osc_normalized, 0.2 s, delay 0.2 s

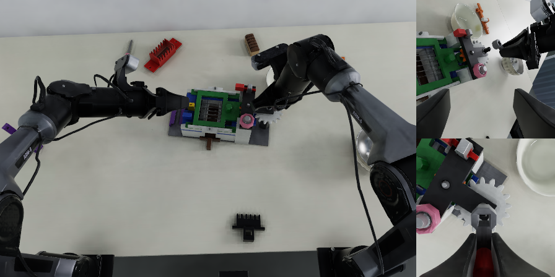R 356 -158 165, 14 6 -99, 41 -91 0, 14. L 328 75 232, 23 -85 -48, -42 -53 74, 60. Camera -17 -1 830, 40 1 -92, -2 -100 -2

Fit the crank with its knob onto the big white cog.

[-0.001, -0.003, -0.017, 0.011, 0.010, 0.011, 1.00, 0.000, 0.000, 0.000, 0.000, 0.000, 0.000, -0.20]
